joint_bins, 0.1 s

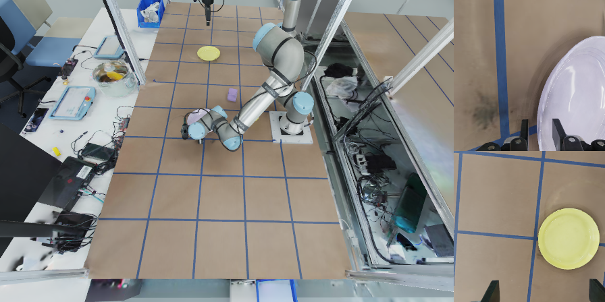R joints 91 -84 88 -98 -92 -6, 553 -238 314, 5 -2 -100, 10 -99 3, 88. L joints -55 -120 -103 -67 63 39, 562 451 29, 0 -55 -84, 0 -84 55, 27. Camera 455 1136 1013, -4 -50 -87, -100 0 5

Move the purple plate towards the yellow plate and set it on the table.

128 128 128 128 128 128 255 128 128 128 128 128 128 0
